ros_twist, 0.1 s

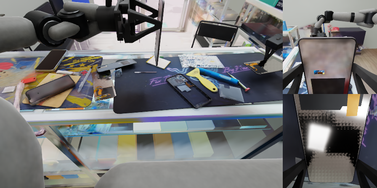R 497 -450 55, -2 5 -100, 96 27 0, 72. L 434 21 232, -1 -100 0, -100 1 -1, 73. Base. Camera 65 62 356, 68 -1 -73, -2 -100 0

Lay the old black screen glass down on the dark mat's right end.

right_twist: {linear: {x: 0.012, y: -0.060, z: -0.064}, angular: {x: -0.15, y: -0.06, z: -0.02}}
right_gripper: {position: 0.067}
left_twist: {linear: {x: -0.010, y: -0.006, z: -0.080}, angular: {x: -0.01, y: 0.06, z: -0.02}}
left_gripper: {position: 0.063}
cmd_vel: {linear: {x: 0.000, y: 0.000}, angular: {z: 0.00}}
